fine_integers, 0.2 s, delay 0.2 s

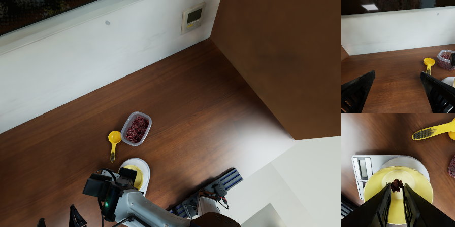R 236 8 77, 14 15 -98, 72 -69 -1, 21. L 242 228 175, 99 -8 -11, -9 -99 -9, 96. Camera 229 -204 718, 26 -14 -95, -48 -88 0
23596,782,7698,-27974,-11907,-2894,2107,24164,22774,17458,-23305,1981,-20916,9576

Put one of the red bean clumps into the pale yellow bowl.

23583,635,7050,-28132,-11898,-2685,1930,24164,22765,17479,-23299,1986,-20927,9580
